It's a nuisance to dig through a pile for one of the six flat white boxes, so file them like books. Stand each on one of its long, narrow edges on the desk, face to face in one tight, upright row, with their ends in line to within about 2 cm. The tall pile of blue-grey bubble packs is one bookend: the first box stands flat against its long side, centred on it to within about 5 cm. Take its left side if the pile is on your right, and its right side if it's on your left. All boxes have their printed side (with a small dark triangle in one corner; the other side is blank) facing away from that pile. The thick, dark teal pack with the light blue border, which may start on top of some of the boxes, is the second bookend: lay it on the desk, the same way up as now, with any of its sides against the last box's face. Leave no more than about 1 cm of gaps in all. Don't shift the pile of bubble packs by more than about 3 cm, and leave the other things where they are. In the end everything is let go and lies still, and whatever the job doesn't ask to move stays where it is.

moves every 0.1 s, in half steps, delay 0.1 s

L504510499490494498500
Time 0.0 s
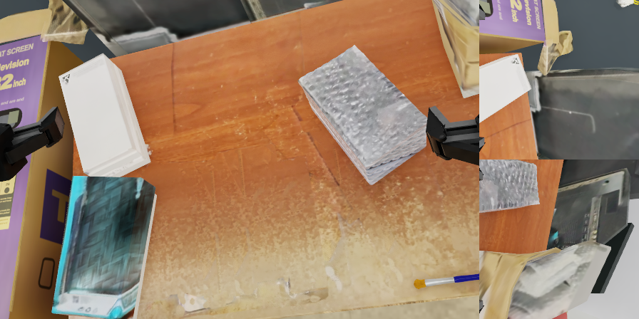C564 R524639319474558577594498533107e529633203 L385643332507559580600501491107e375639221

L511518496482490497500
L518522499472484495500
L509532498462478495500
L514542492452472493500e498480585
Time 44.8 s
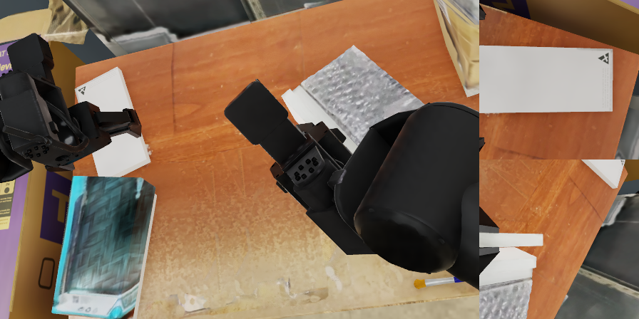C564 R472663319468573561580486559014e554620240 L397675327493598516593500536107e343602259

R510512502
R504508499
R502504498500500500514
R502504500500500500507
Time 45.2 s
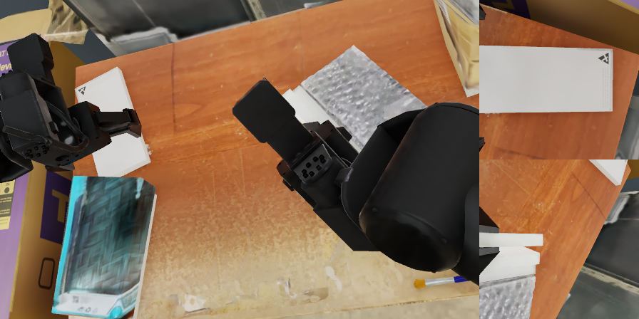C564 R473664319468573561580486559015e555619240 L397675327493598516593500536107e343602259

R502504498498500500505
R502504498
hold
hold
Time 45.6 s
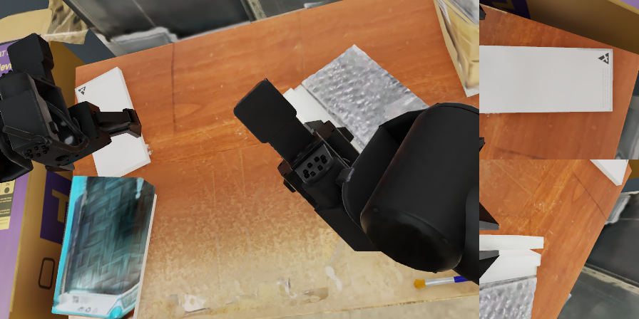C564 R473664319468573560580486559022e555619240 L397675327493598516593500536107e343602259

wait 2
R502488500
R502474502
R496456511
R490448519
R486452520
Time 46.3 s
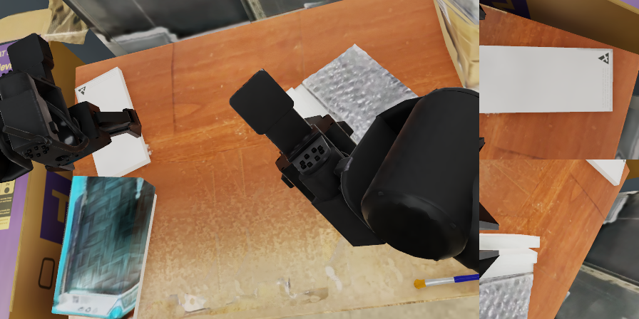C564 R473658320469574559580487559022e554620242 L397675327493598516593500536107e343602259

R484460517
R490476510
R497490507
hold
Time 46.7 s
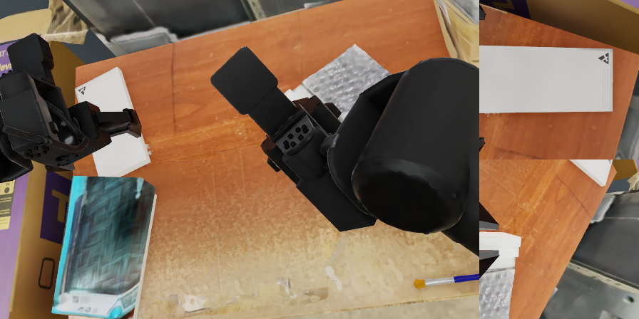C564 R471654322469574560580486559022e551621245 L397675327493598516593500536107e343602259

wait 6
R488486512498504512500 L499514504
R475474524493508525500 L499526506
R463460542491512539505 L497538506498500500495
R457450553489516547505 L495544505498500500495
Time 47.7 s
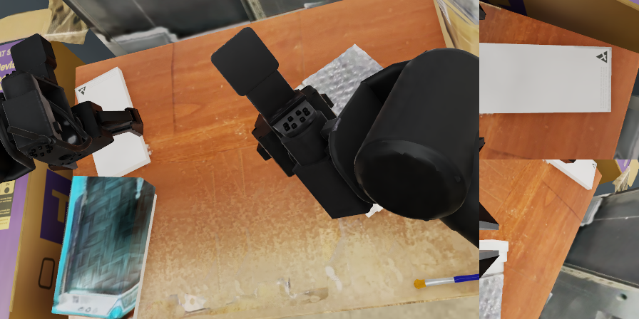C564 R467650325461571558583499556022e548623246 L397678329494598517593500536106e344602260

R457446557489518549508 L495542505498500502495
R455446556488518551506 L497536504
R455446556488516551507 L500522500
R455446556488516551505 L498510498
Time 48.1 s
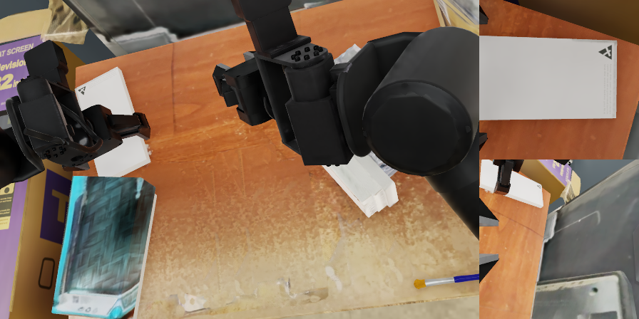C564 R457639336444559558583534545031e539628248 L396685330494598516593500536101e347604261

R455446556486516550507 L501504496500502500468
R453448554486516550505 L501504496500502500468
R465456544491514539505 L501504496500500500477
R474468532492510531500 L501504496498500500488
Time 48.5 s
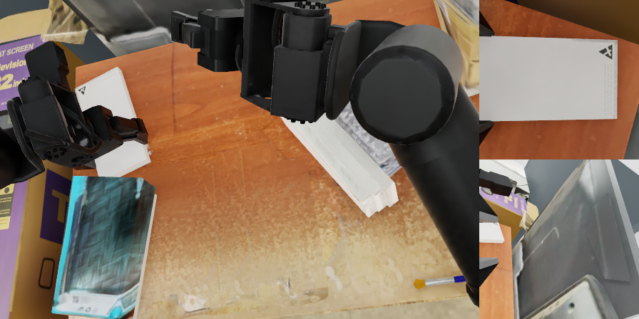C564 R447628347432542560569565532038e527632250 L396685330494598517593500536082e347604261

R488482518497506516500 L499506496498500500489e499492506
R497496507e515494507 L499506496500500500489e499490506
Re525490507 L502482500
L506458503
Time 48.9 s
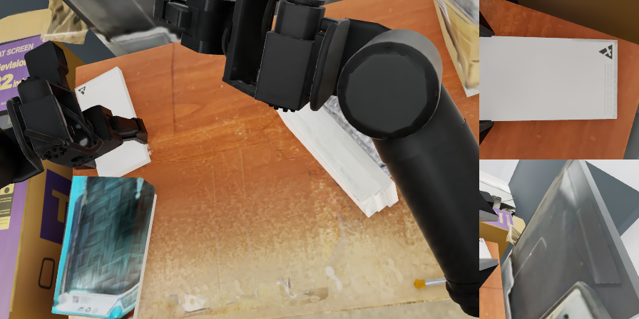C564 R444625350431537562563572528040e524633251 L396685330494599516593500536081e346602262

L530424512509504487490
L552402516515508476490
L571406512521512465490
Re518492503 L586416508526514458490
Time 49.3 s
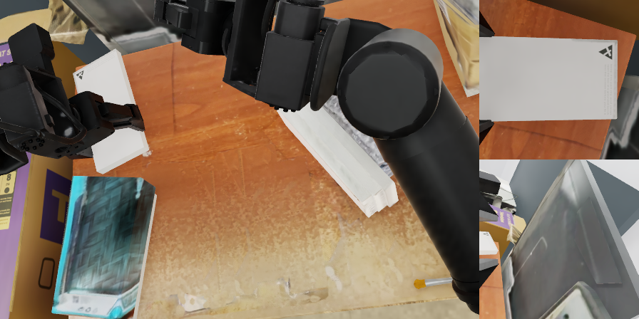C564 R444625350431537562563572528040e526632252 L404670331507597522594486532081e343599260

Re520492504 L587426500526512458490
L588430498524512458490
L586430498524514458490
L584430498524512460490e498524477
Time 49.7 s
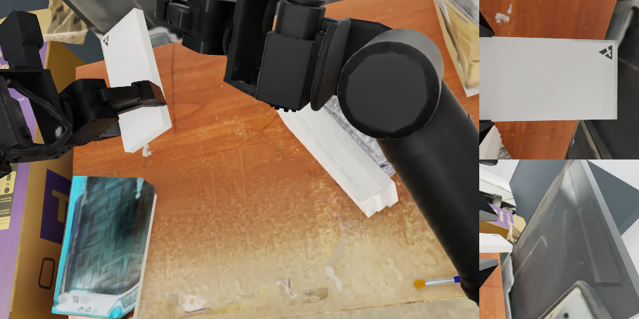C564 R444625350431537562563572528040e527631252 L423655332539584537586453517081e339599256

L565444498518510469490e503526482
L551460498513508476490
L524478501509504487490
L508492500
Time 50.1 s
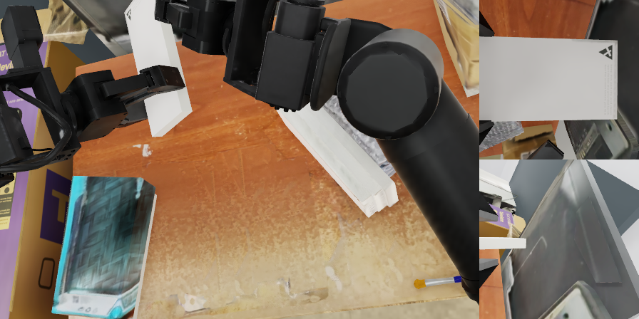C564 R444625350431537562563572528040e528631252 L436645332558569543576435504082e339602253

hold
hold
L500496502
hold
hold
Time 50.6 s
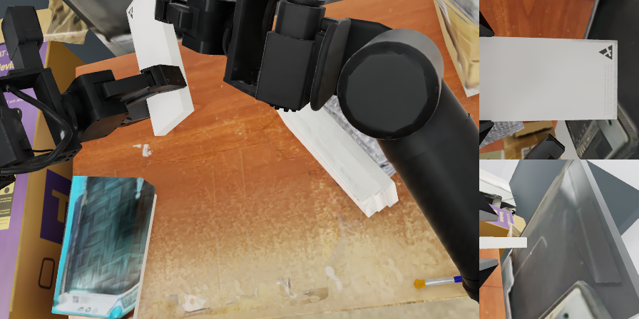C564 R444625350431537562563572528040e528631252 L436644332558568544575434504081e339602253

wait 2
R486516497500500500494
R470530496500500500494
R463542493498498502490
R465542493498498502493
R480528496498500500488
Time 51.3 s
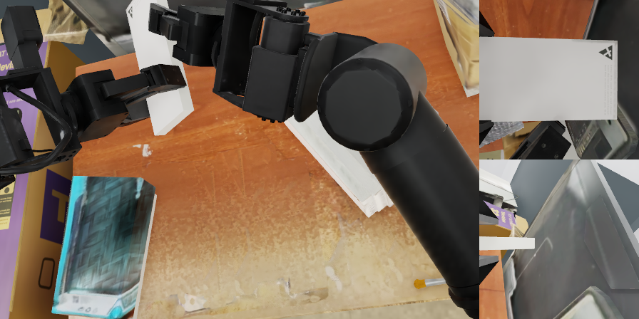C564 R439630350430536562563572529032e525632251 L436644332558568544575434504082e339603253

R493512497498500500491
R500504500498502500494
R500504500
Re508498502
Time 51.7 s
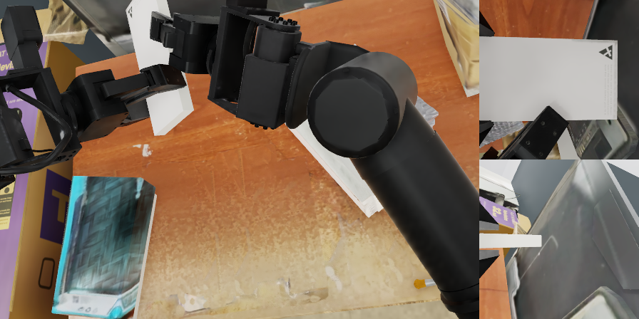C564 R437632349430537562563572528021e524633251 L436644332558568544575434504082e339603253

Re508498502
R500504500
R500502500500500500486
R502500500500500500486
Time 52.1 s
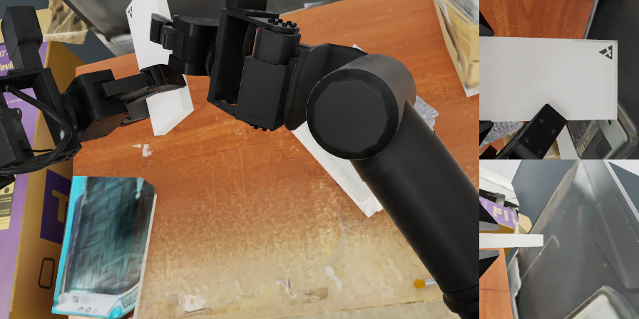C564 R437633349430537562563573528018e525633251 L436644332558568544575434504082e339603253

R500500500500500500492
R500500500500500500493
R500500500500500500493 L500500500500500500526
R500500500500500500493e515492505 L500500500500500500526
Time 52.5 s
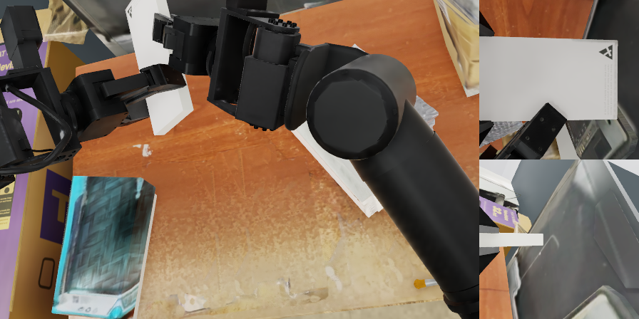C564 R437633349430537562563573528014e525632251 L436644332558568544575434503087e338602252

Re517492507 L483484491500500502520
L467466483500500502506
R508508481505496487490 L446478453504500513500
R518516461507492475490 L435498424507502526500
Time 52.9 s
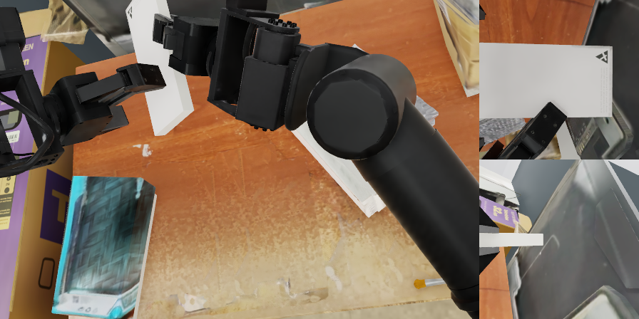C564 R438633348431538561564571528014e528631251 L431641328557569544576435504107e335599249

R528526436509488461490 L440526401508504532500
R535534421513484452490 L445540396509504536500
R538538418514482450490 L448550386507506536500
R542542420512484449490 L450550389505506536500
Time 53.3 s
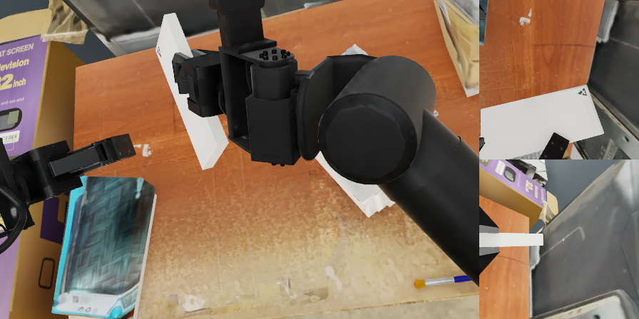C564 R445640334441555559581542541014e538628249 L417646308537578550591459496107e325592234

R551550426512484449490 L448552388505504536500e480482435
R558558432514482450490 L450550389506504534500
R565566439511484451490e545476478 L450548389504504533500
R565570445509484455490e539478475 L450548389503504535500
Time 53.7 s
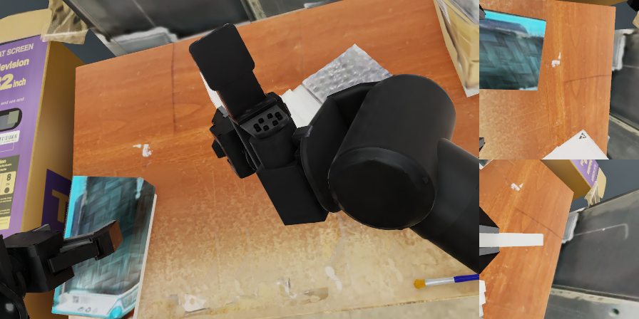C564 R458651321458568560585505553014e548623246 L405655287517581556599485492107e321587223

R555558458507488465490 L462540409501502527500
R543548465505490472490 L475534428499502518500
R521528477503494486490 L487518463500500510500
R503512484 L497510483
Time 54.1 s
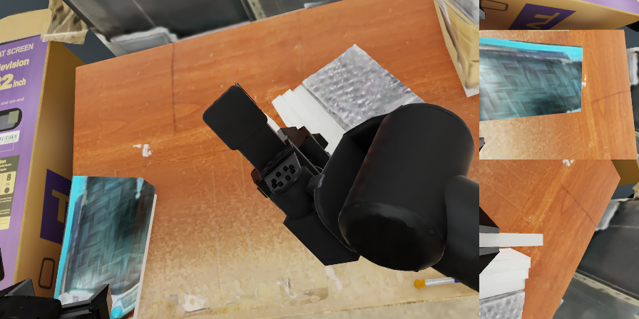C564 R467660316469573561581486558014e553620243 L399660275505581558600500491107e320585217

R497502493
R499502496
R499502496
R499502496
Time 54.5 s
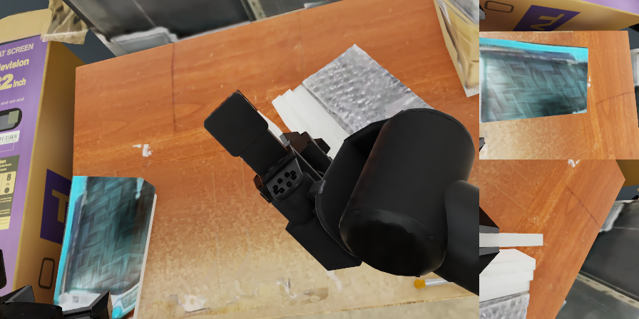C564 R467661315469573561580486558014e554619243 L399661274505582557600501491107e320585217

hold
hold
hold
hold
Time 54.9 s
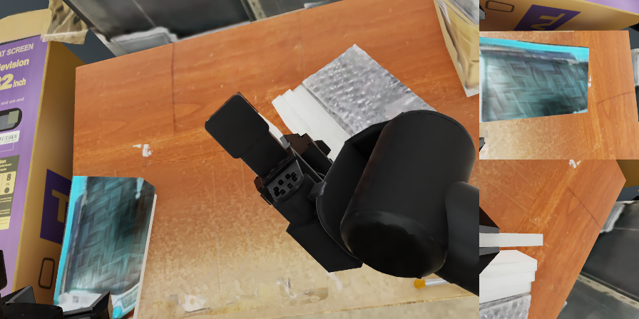C564 R467661315469573561580486558014e554619243 L399661274505582557600501491107e320586217

hold
R507506503 L501522506
R515514507 L504542513
R521522508 L504548511
R519524506 L503544507
R514516503 L499540504
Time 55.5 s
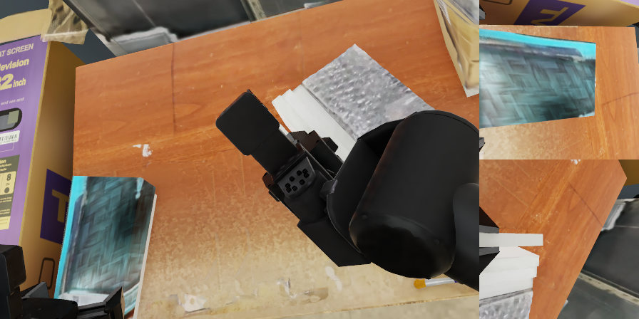C564 R469663316468573561580486559014e556617242 L399669276505582558600501491107e322591218

R506508499 L499538504
R502504498498500498514 L500522502
R502504498498500498508 L502506498
R502502500500502500505
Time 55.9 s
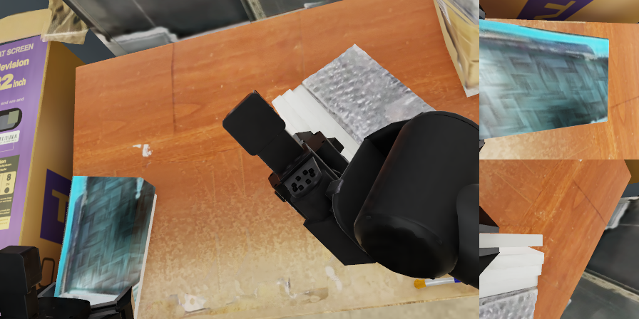C564 R470664316468573560580486559019e557617242 L399674276504582557600501491107e323594218

hold
hold
hold
L500500500500500498480
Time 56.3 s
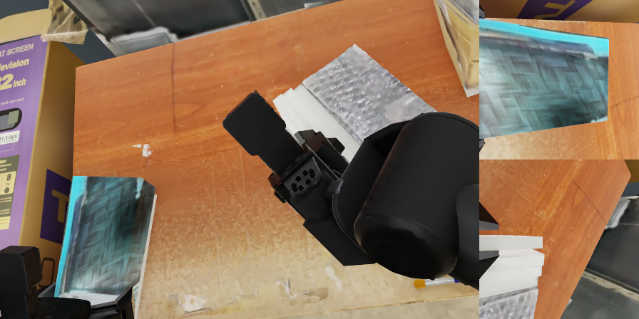C564 R470664316469573560580486558022e557617242 L399674276504582557600501491107e323594218

L500500500500500498480
R502488500 L498500500500500500485
R504474503 L498502500498500500490
R496458509 L499478504498500500490
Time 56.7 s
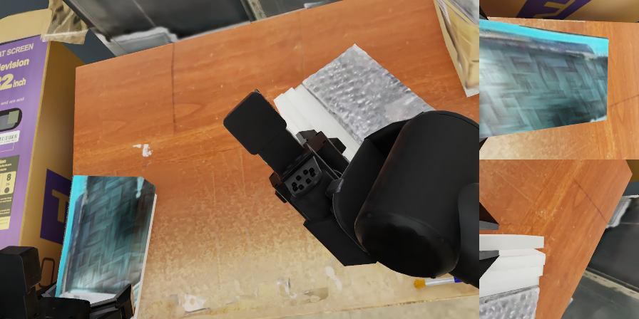C564 R471663316469574560580486558022e556617242 L400674276505582557600500491097e323594218

R491448517 L501456506500502500490
R484452519 L518452554504512501490
R484460519 L533462596504522501490
R490478510 L539472628507526497490
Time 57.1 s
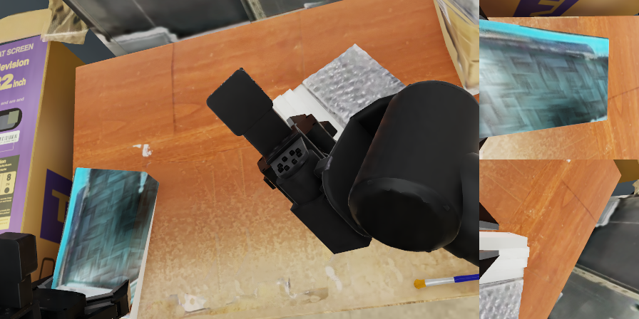C564 R469655318469574560580486558022e554618246 L402669280508584554599500485096e323593222

R497490507 L536486631506526499490
L536492631506526499490
L538492630506526499490e543540573
L535492627506524501490e549534574
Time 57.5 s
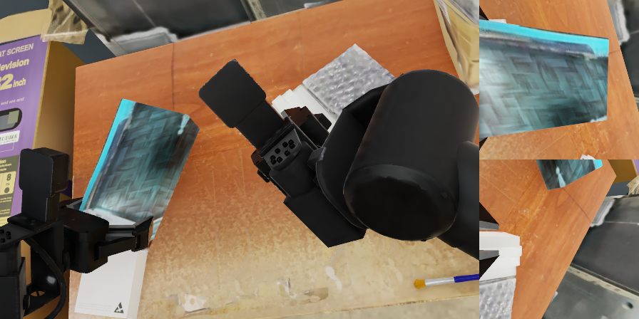C564 R469654319469573561580486558022e553618248 L412669306521583551592500461096e330600238

L538492623504524499490
L530506599504518499490
L522520576504512499490
L515534538500508500490
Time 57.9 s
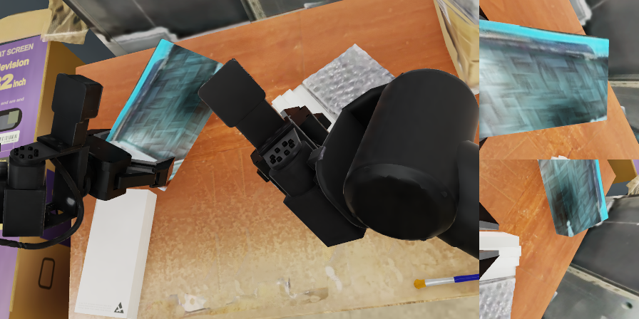C564 R468653319469573561580486558022e553618248 L418670325529582550586500449096e338605249

L508532522
L508532512
L509532508
L507532505
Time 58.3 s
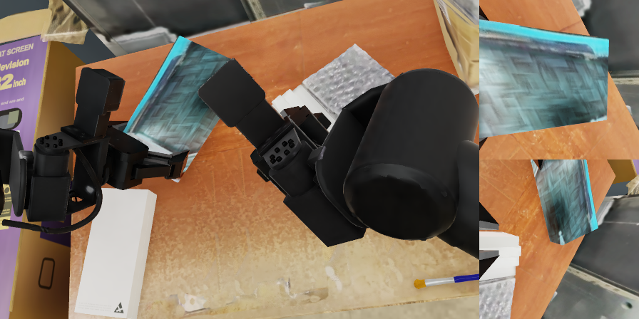C564 R468653320469573561580486558022e553618248 L420677329529582549585501447096e342607253

L507530505
L504516503
L502504500
L500504498498500500514
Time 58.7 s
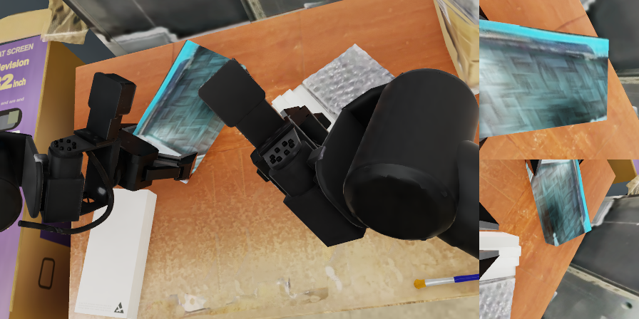C564 R468653319469573561580486558022e553618248 L421682330530582549585501448096e344609253

L500504498498500500512
L500502500500500500509
hold
hold
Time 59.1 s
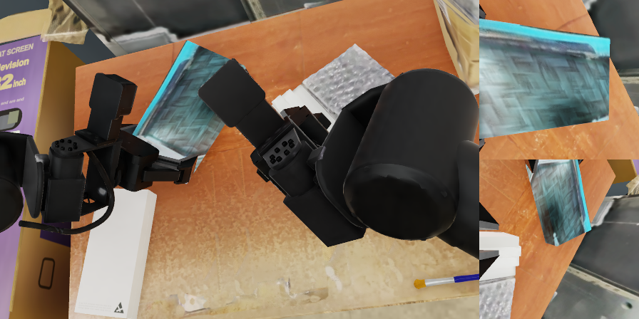C564 R468653319469573561580486558022e553618248 L421682329530582549585501448107e344609253

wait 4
L500476500
L500454500
L491434492500496500500e485490491
L486428479500494500500e479492482
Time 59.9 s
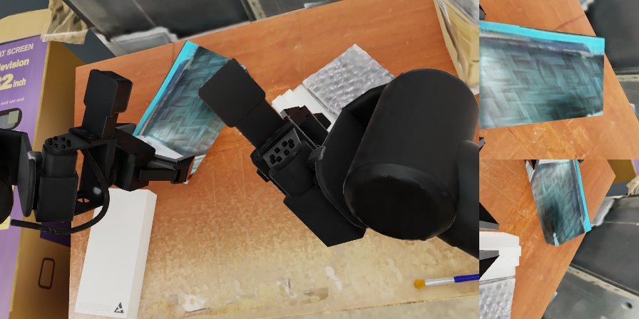C564 R468653319469573561580486558022e553618248 L421677328529583548585500448107e343608252

L473458438496486501500
L459488405493478503500
L457506386489476502500
L457504386489476502500
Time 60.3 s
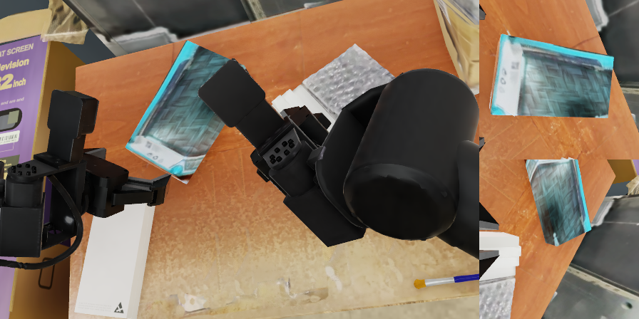C564 R468653319469573561580486558022e553618248 L414670314522585549591500459107e336606243

L457502386489476504500
L455502383489476504500
L459502384489478502500
L459504384489478502500e469458427
